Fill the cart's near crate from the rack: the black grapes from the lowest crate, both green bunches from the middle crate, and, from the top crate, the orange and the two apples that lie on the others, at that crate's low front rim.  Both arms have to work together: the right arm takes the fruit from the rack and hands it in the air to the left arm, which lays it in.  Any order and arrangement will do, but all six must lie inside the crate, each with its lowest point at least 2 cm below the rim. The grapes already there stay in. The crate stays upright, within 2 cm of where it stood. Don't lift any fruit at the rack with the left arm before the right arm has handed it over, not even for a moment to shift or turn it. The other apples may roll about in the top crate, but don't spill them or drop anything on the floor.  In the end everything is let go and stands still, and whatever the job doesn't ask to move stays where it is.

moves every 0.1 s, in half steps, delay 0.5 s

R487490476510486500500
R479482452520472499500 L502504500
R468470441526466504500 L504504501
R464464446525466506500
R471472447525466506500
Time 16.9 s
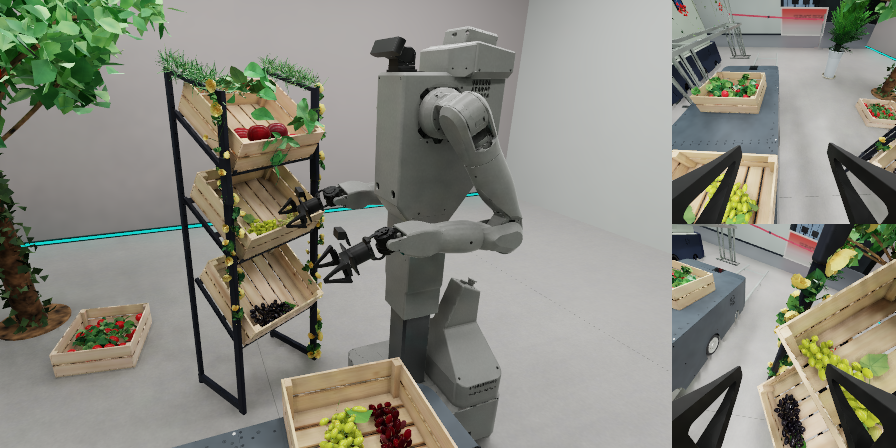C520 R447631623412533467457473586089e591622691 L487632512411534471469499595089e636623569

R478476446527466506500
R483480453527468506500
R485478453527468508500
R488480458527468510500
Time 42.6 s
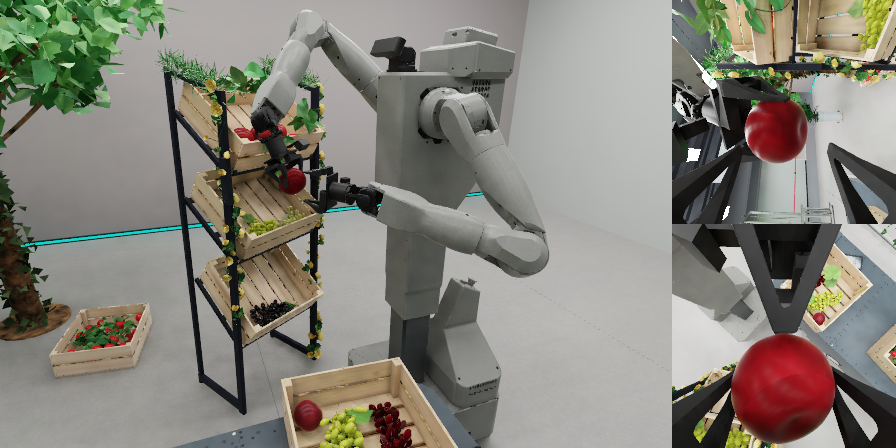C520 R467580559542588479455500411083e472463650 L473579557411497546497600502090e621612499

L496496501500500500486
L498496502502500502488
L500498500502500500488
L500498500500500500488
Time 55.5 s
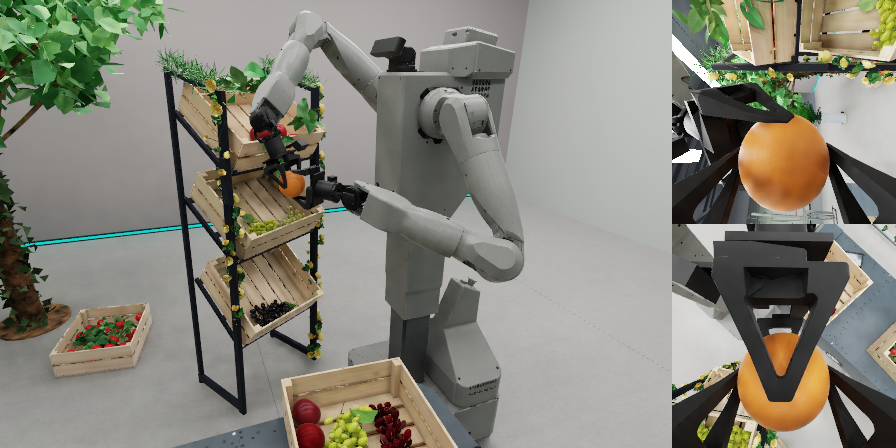C520 R465580559541589480455500411080e471464650 L464578562412495546495600502081e609618503

R502498500498500500511
R502498500500500500508
R493500507e517480480
R482486510e522472485 L524520491
R478470511 L544540478
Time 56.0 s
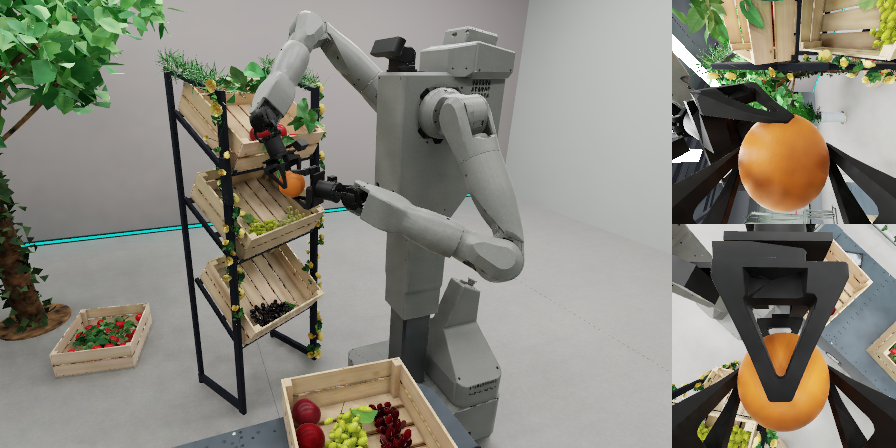C520 R465580559541589480455500411080e471464650 L464578562411495546495600502081e609618503

R472444510 L556568462499498492490
R461434514 L558584450496496485490
R490460553493502509483 L554586437497490479490
R525494593487502520483 L551590429498488473490
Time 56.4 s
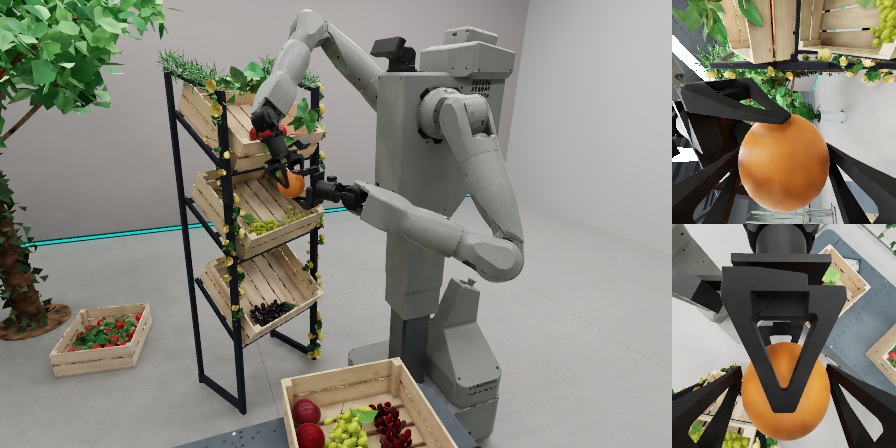C520 R468579558543588478455500411089e472463650 L464579562411495545496600502081e609618503

R556512628489500521490 L549598418499484467490
R558508624489498521500 L548600412497482463490
R554502611485496520500 L548604408498480461490
R556500612485496520500 L548602410498482461490
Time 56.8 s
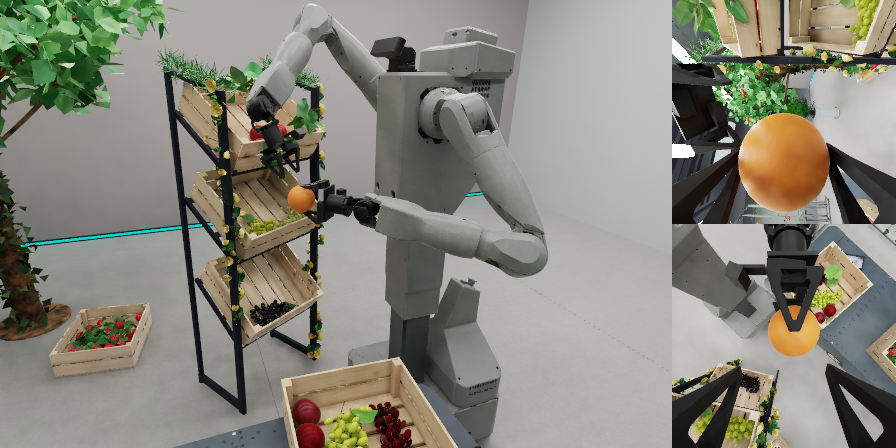C520 R463571561540589480456500410085e477457653 L473590553409499542500600501081e625612500

R562504612486494514500e553506645 L546600408497482463490
R562506610484492512500e552522653 L546600406497480463490
R567510605482488510500e555536658 L546598406497480463490
R574518616483488506500e567546662 L546598408497480463490
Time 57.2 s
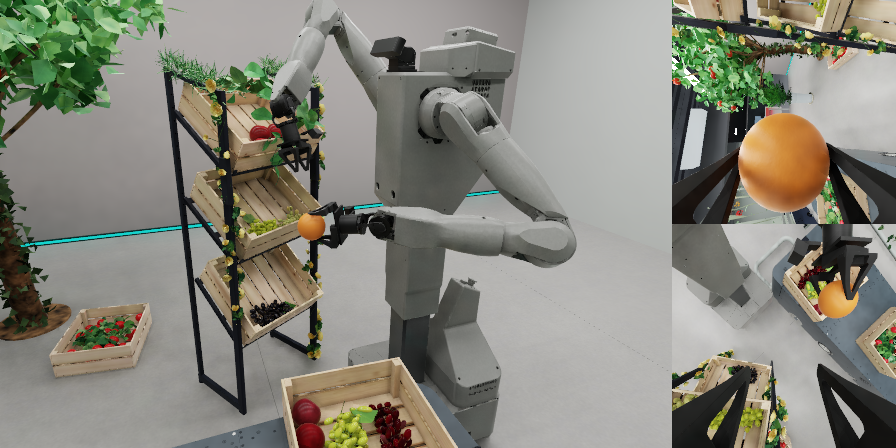C520 R472573583528592473458486410070e486449672 L481608537407519531521598502081e638602496

R587524610484482502500e572556656 L542596405497480463490
R586526602482480501500e579560647 L542594405497480465490
R589528592482478499500e581562631 L542592405497482465490
R592528585482478499500e586554612 L541592403497480465490
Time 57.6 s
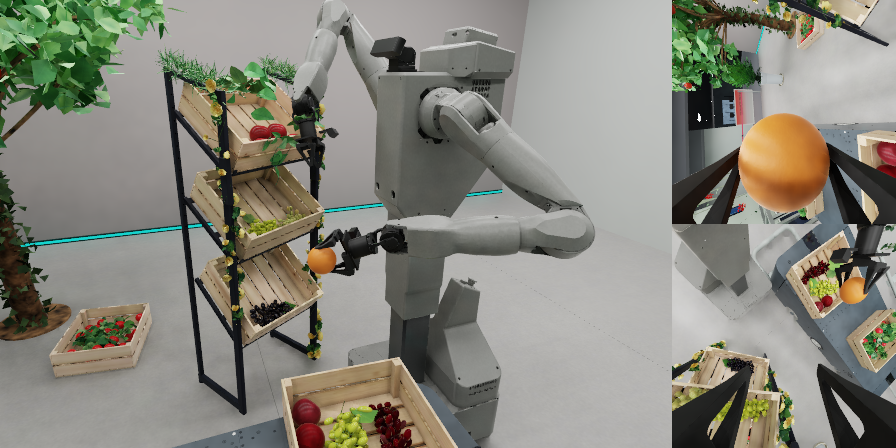C520 R481574601520592467465476410070e495448692 L489625520410540519542591504081e645595493

R583524565479478503500e589550596 L541590401497480465490
R577522556477478507500e591542582 L535586398497480467490
R562522534468484513500e587548578 L535586400497480465490
R548522517463490521500e583548569 L533586400497480465490
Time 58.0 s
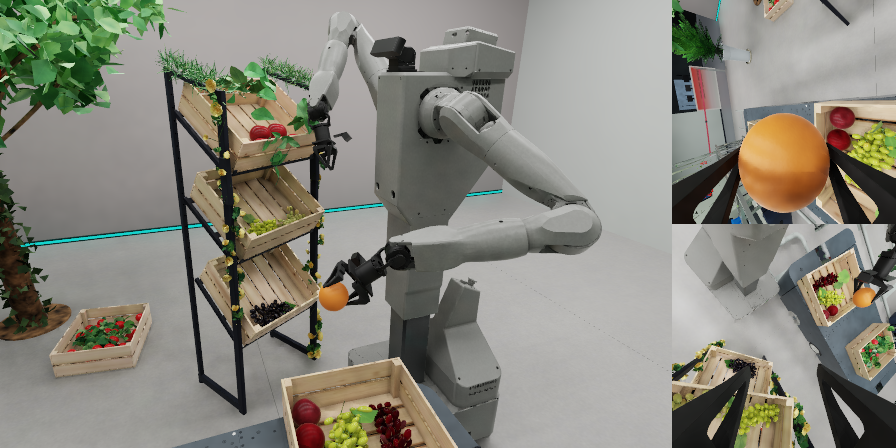C520 R493580623520591463474469409070e505456718 L497644502422562507562577511081e647592490

R538536500462500527500e557562563 L529584401497480467490
R532548487461508529500e528572555 L527582401497480469490
R528564486468520528500e499582548 L524582407496482471490
R528574488474526524500 L520582410496482473490
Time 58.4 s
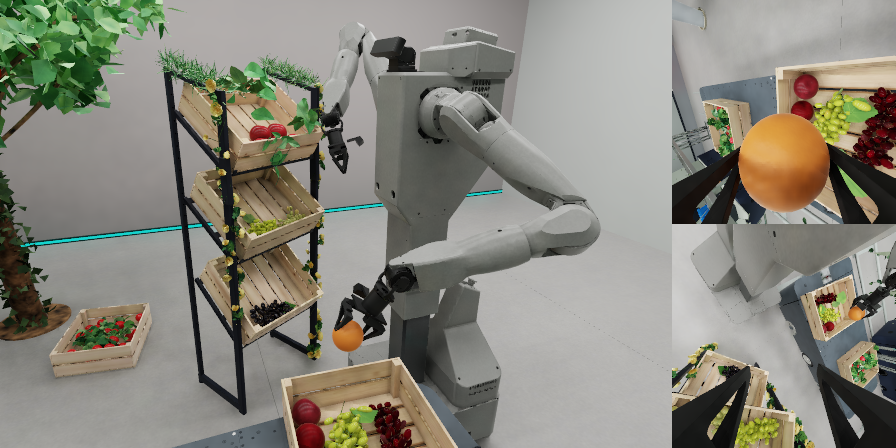C520 R507586636524587458486460409070e519464734 L507664483440580496578559520081e644591487

R523574497489528523500 L516582421498482475490
R515572506499528522500 L513578425498482475490
R502568514511526520500 L503542454498490488490
R493570519518524517500 L491508480
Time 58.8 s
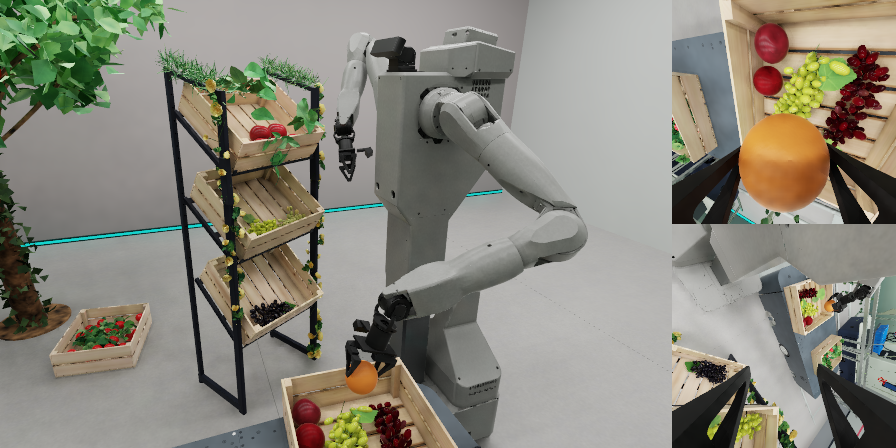C520 R513594639508578438497438421070e529475746 L516685463466593488588536531081e634595485

R477564517522520513500 L488492500
R469564518527520512500 L496498501
R459558516527518510500
R454554511525518508500
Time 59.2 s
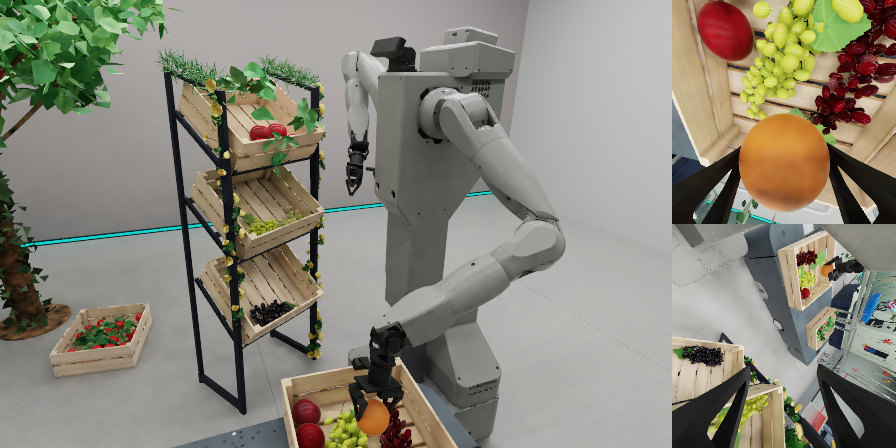C520 R515609640481574436495434425070e525492753 L522702448486598483589520541081e624601486

R452552513526522504500
R450548513524524502500
R450548509520526499500
R445548506516526498500
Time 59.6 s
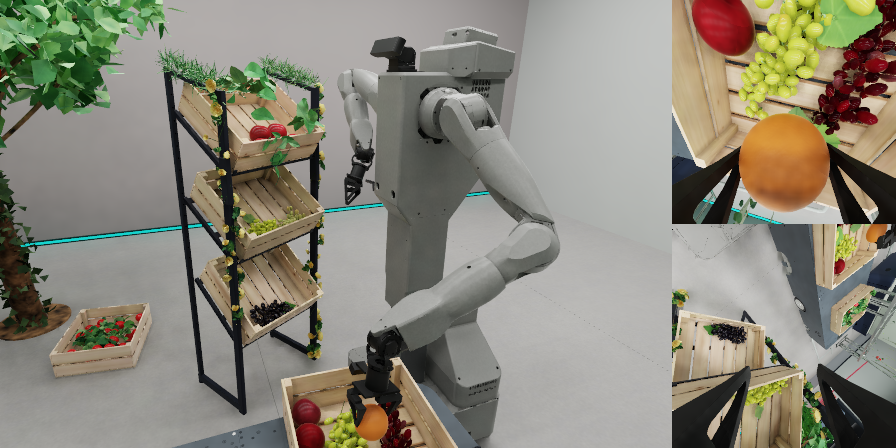C520 R510620645465581452491446416070e521509756 L521703447487598483589519542081e621602486

R443552502511530494500
R441556499507534491500
R441562491503538490500
R440570485500538488500
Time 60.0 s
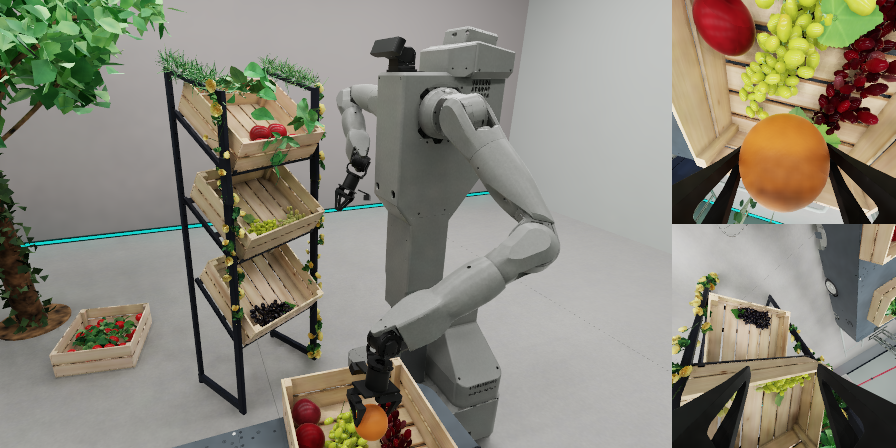C520 R499631650457587478477466409070e520532757 L521703447486598483589520542081e621602486

R441578475492538487500
R437584472488536486500e508606459
R442594469484536487500e518606458
R450608466482536485500e525608453
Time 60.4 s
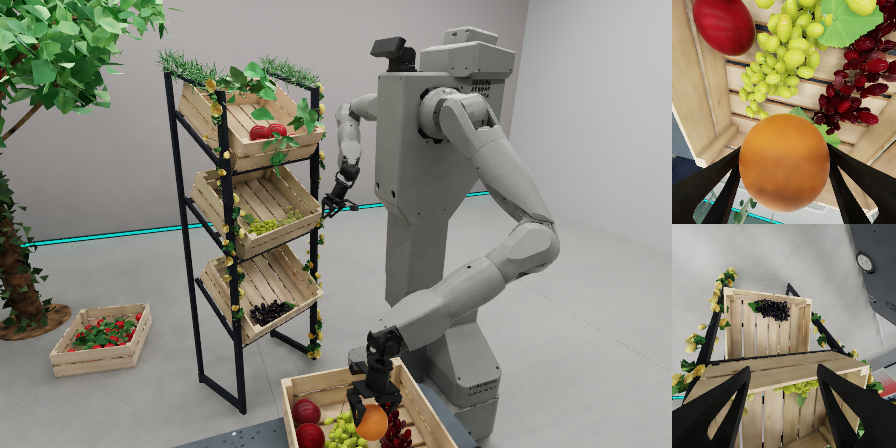C520 R487641652457590496456476413070e518550754 L521703447486598483589520542081e621602486

R474628470480536483500
R469622465475536488500
R474616474477536494500
R487618482478536497500
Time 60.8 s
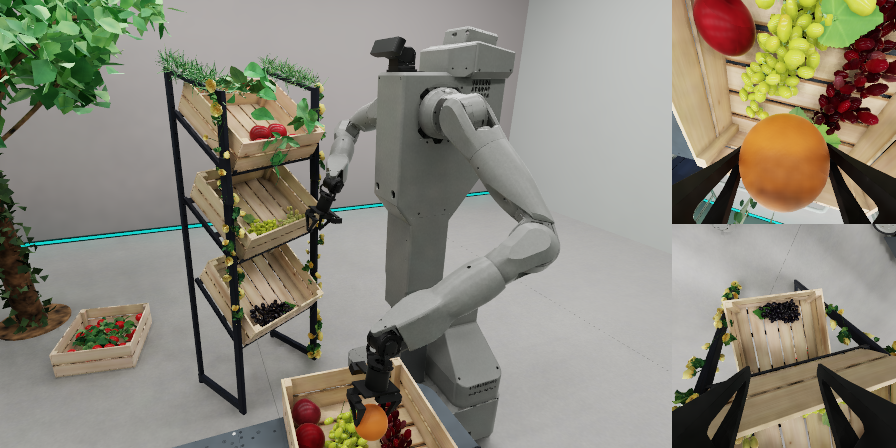C520 R475652649463593502436476427070e517566748 L521703447486598483589520542081e621602486

R504618488478536497500e582590450
R515616492480538497500e593588445
R522614501480540499500e597580444
R522612503480542499500e596574440
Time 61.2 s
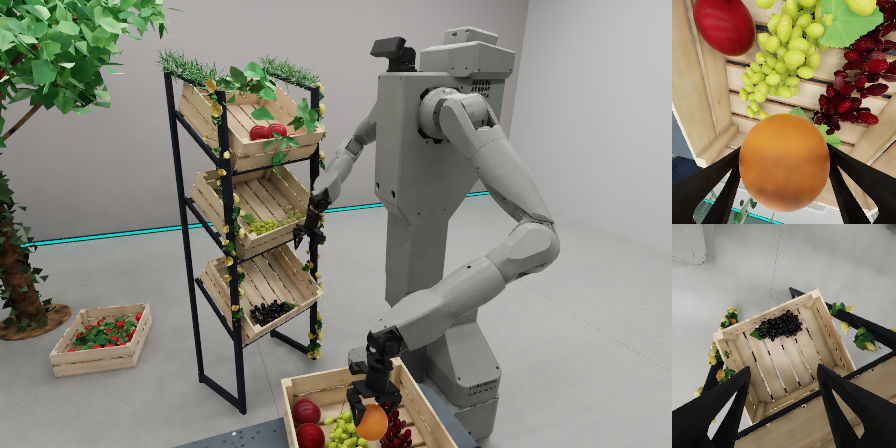C520 R462674642468595495418470451070e523587738 L521703447486598483589520542081e621602486

R515610518484542498500
R502602525486542498500
R481596530486542498500
R467592531486542500500
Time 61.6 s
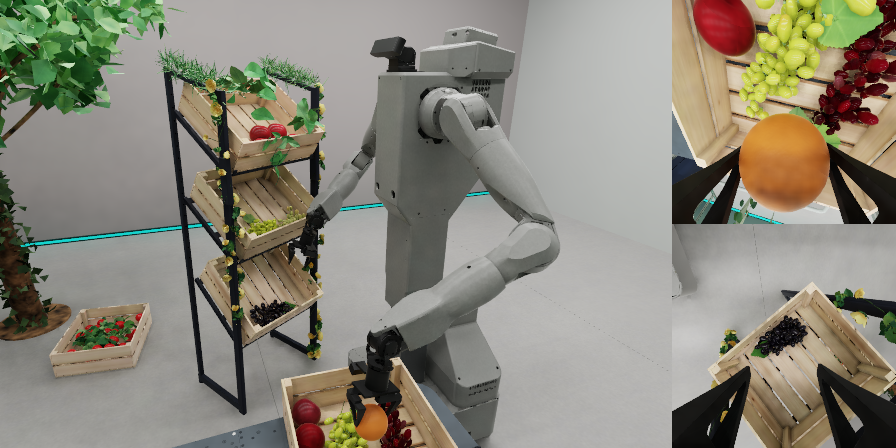C520 R457692641464593490410462478070e535602729 L521703447486598483589520542081e621602486

R449590533486542500500
R435590529486542500500
R423584529484542500500
R410576531482542501500
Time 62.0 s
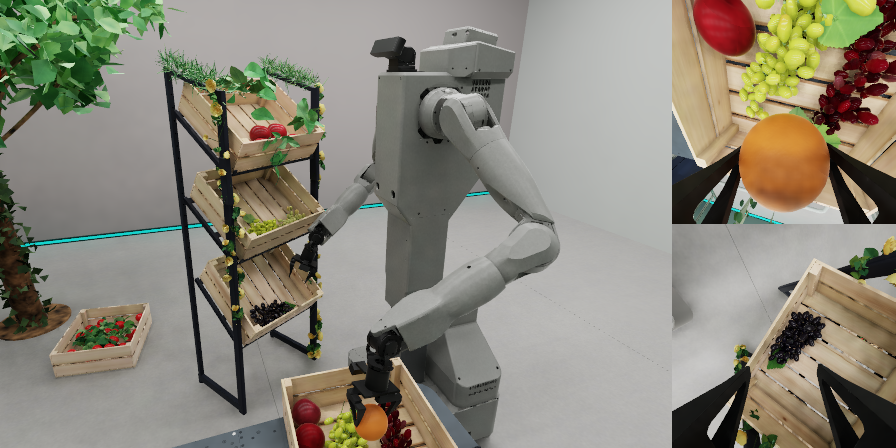C520 R456711647460591492408461509070e549614718 L521703447486598483589520542081e621602486

R429572512488524500500
R453574493496508499500
R469566479
R475560478
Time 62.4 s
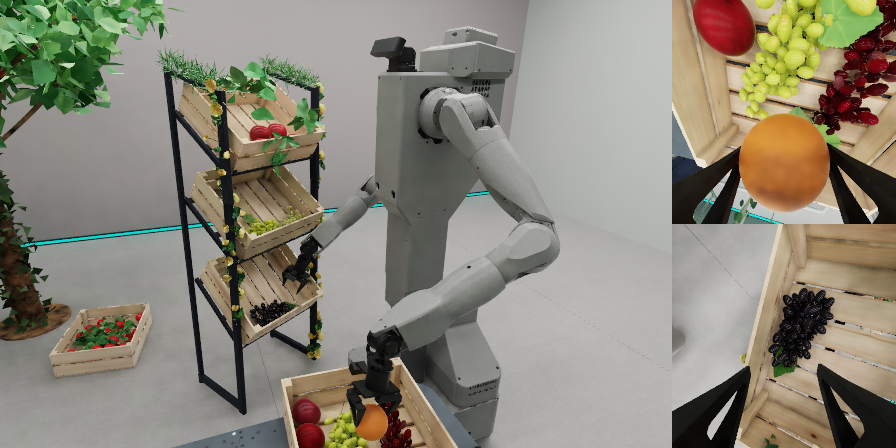C520 R447726655458591496414462535070e551622704 L521703447486598483589520542081e621602486

R484532485
R491510493
R495498491
hold
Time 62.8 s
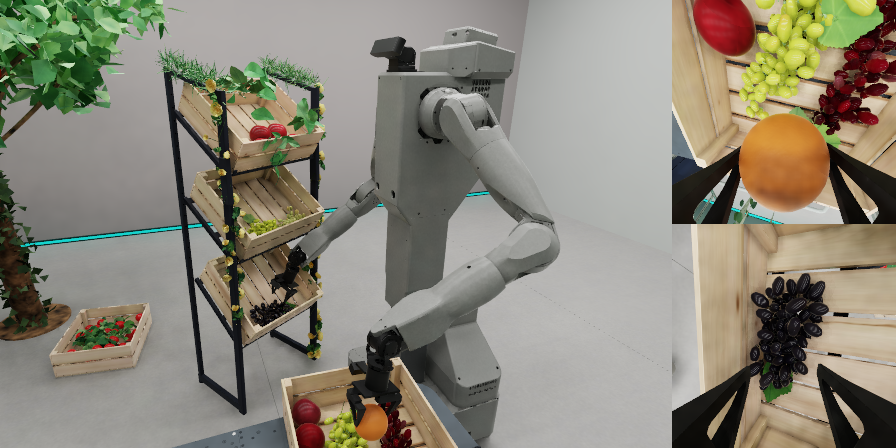C520 R432742661457590497423465553070e539627687 L521703447486598483589520542081e621602486

hold
hold
hold
hold
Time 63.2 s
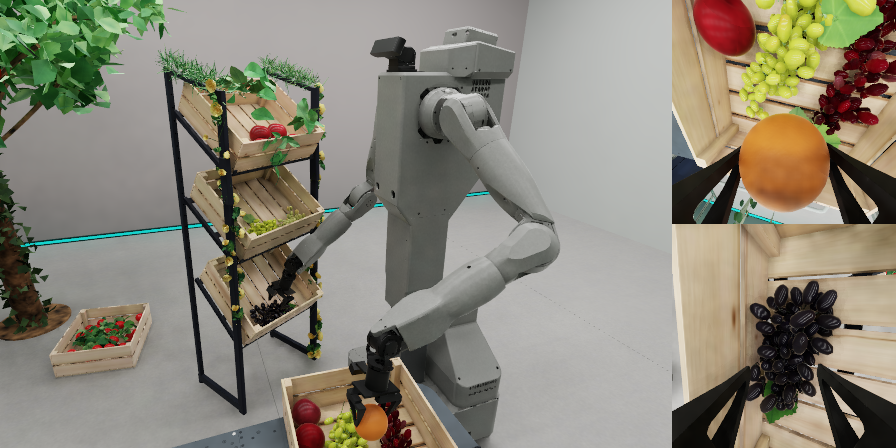C520 R429748658457590496423466554070e533628680 L521703447486598483589520542081e621602486

hold
R512494512502498498500 L499522494
R525490524505498497500 L499546492
R546486543507498495500 L500576484
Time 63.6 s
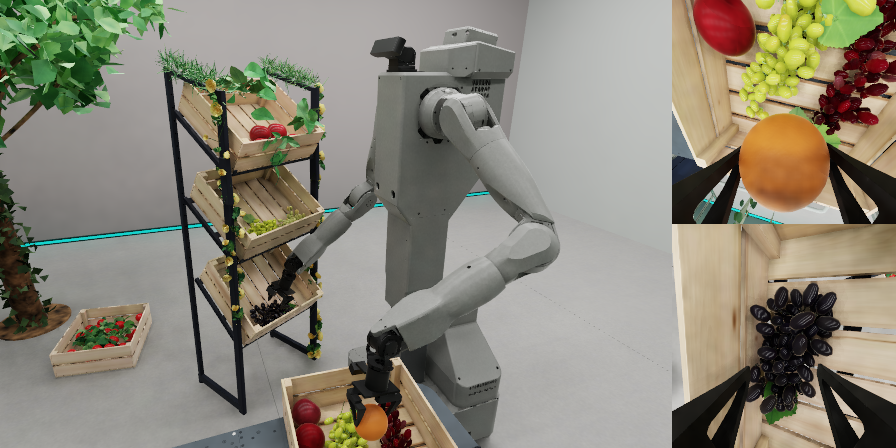C520 R429748658457590496423466554070e533628680 L521703447486598483589520542081e621603486

R556486561511498494500 L493594491
R557500567511498494500 L491598493
R547512562509500495500 L487590492
R526530544 L489572492
R507540531 L490558497
R491540519 L493552503
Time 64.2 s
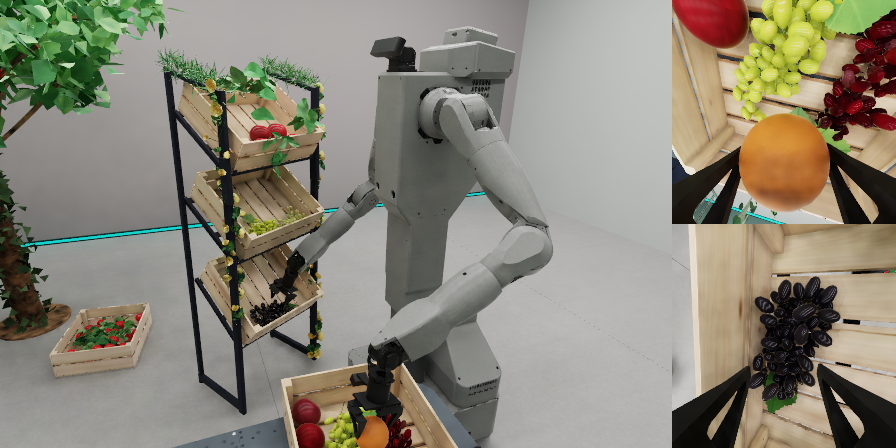C520 R432745659458590496422465552070e536628684 L521710444486597482589520541081e618605488

R480530501 L493550507
R478526487 L493530509502500500514
R482528487 L497514510502500498511
R483528491 L501506508502500498509
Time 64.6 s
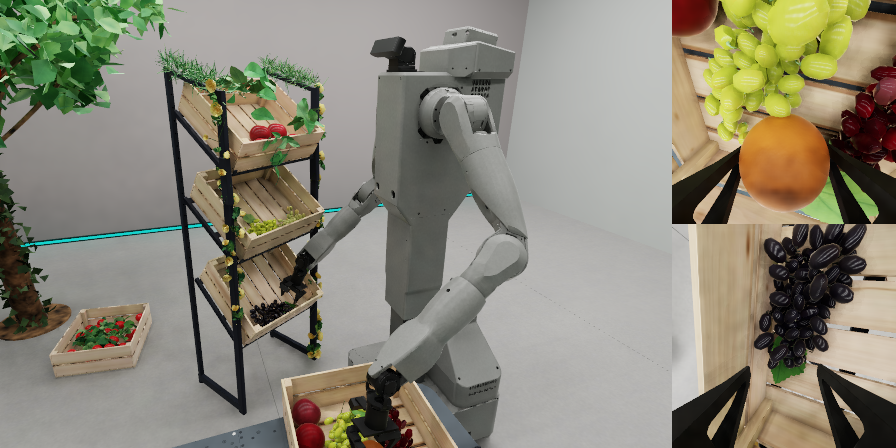C520 R443749672462592502420466549070e542627691 L520728441486597482589520542081e606613494

R484528496 L501504508
R487516494 L501504508
R491504491 L501506508
R495498493 L501504508
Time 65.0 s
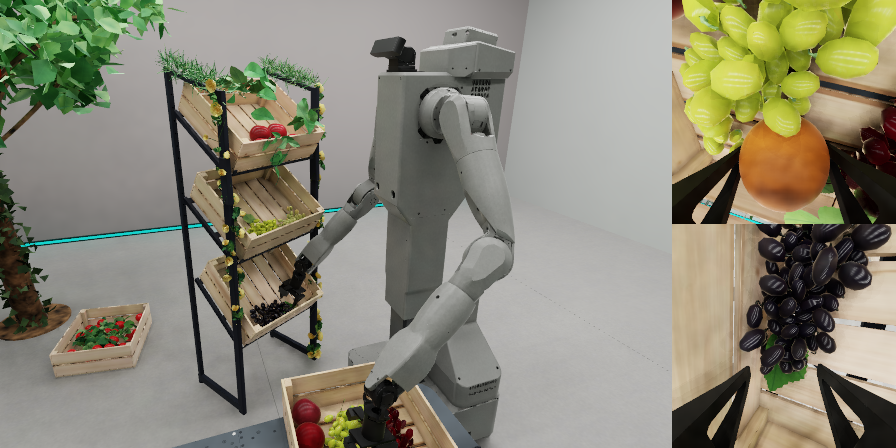C520 R440755675461592503420465549070e537627686 L519735440486597482588521542081e599615496

L499504506
L502502502
R499498496
hold
